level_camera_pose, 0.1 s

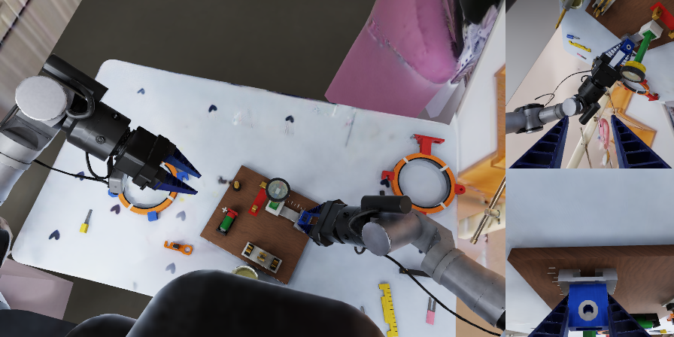R 141 875 197, -44 86 24, -48 0 -88, 34. L -116 609 210, 74 58 -33, 3 47 88, 46. Camera 915, 0 93 37, 100 0 0
R535719299456586524452500412034 L471652303574558467503547588046

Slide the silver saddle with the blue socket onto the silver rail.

R534719300456587524452500412000
